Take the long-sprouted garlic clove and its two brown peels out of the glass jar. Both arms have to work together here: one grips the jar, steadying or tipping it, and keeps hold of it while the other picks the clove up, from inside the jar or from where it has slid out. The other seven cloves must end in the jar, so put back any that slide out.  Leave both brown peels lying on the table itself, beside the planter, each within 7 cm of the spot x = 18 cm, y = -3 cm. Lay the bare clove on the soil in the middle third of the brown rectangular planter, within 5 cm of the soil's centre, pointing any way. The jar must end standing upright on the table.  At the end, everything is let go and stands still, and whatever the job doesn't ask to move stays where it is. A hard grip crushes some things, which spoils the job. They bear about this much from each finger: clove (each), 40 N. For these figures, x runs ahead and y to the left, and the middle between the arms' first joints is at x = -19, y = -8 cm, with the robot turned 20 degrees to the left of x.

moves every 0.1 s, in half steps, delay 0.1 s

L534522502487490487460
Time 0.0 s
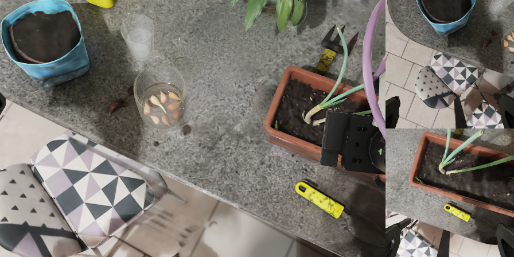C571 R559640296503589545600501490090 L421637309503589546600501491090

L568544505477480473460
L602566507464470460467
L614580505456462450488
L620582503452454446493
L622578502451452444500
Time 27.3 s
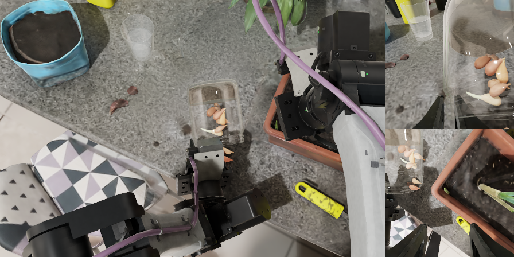C571 R542662311493597524597501526040 L494699317477527593597510522009

L491482468
L505488518498510502492
L484488553
L464488554498494504492
L479498517494500506492
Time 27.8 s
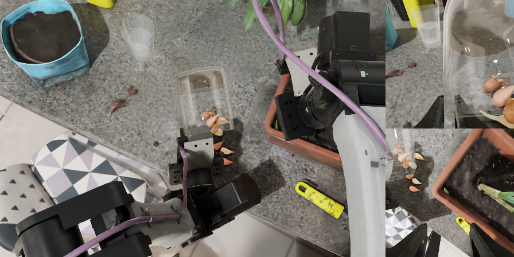C571 R542662311493597524597501526040 L493697320475525594597508524009

L500502492492508506492
L503504488492508504492
L500504492494506504492
L496504494494506502492
L496504494494506502492
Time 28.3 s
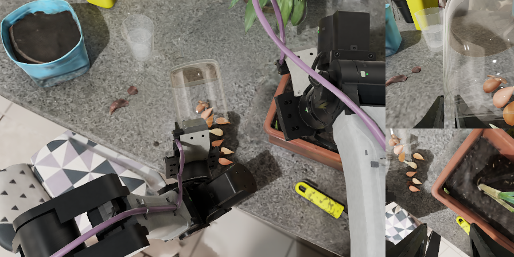C571 R542662311493597524597501526040 L493696319476525594597510522009

L496504494494506502492
L500500496494504500492
L504496500
L504494500
hold
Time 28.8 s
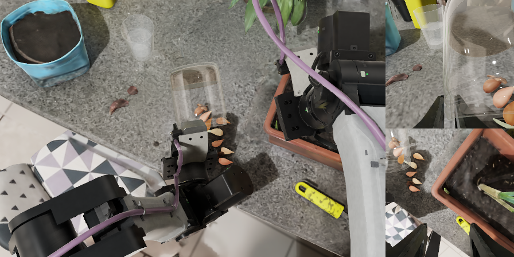C571 R542662311493597524597501526040 L493697319477527594597512520009

hold
hold
hold
hold
L502498502
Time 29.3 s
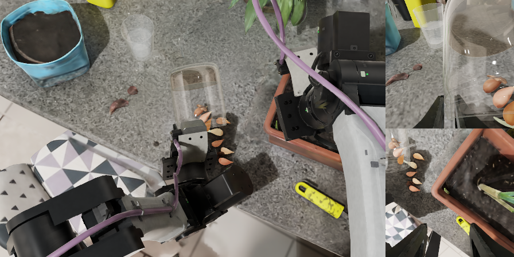C571 R542662311493597524597501526040 L492697318477528593597513520009

L504498502
L486494511
L469492519
L480484461
L491478400
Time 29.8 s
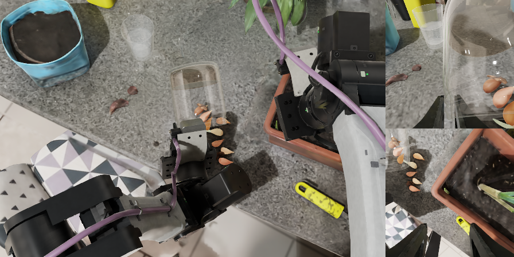C571 R542662311493597524597501526040 L491696319478528593597511520009

L492488452
L479502529504498506492
L459504568504492508492
L453504558504488510492
L479512515501498512492
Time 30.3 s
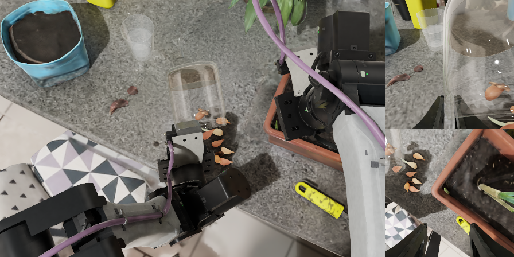C571 R542662311493597524597501526040 L489692320476528593597506523009

L502518490499506512492
L500520490498504510492
L492522494498502510492
L488522497498500510492
L488522497498500510492
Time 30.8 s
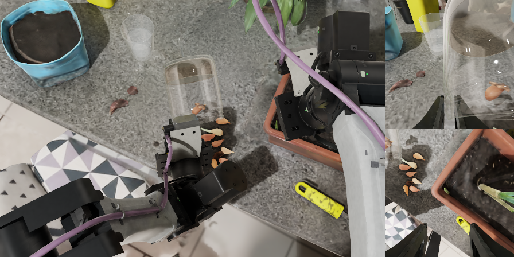C571 R542662311493597524597501526040 L491692319479527594598507520009

L488522497498500508492
L490518498498500508492
L494510498
hold
hold
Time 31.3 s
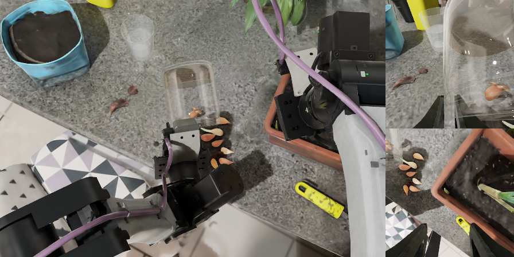C571 R542662311493597524597501526040 L489695318478527594597512519009

hold
hold
hold
L506502536
L513508569
L520510595
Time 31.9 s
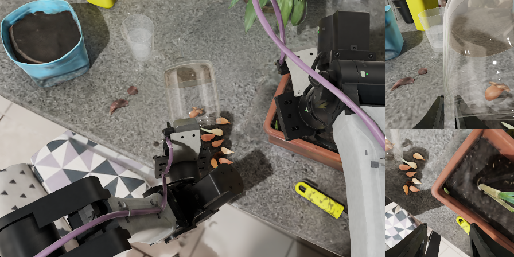C571 R542662311493597524597501526040 L489696321477526594597513520009

L529508603
L538500584500508492492
L543496568500512490492
L550486490500512490492
L554478419500512490492
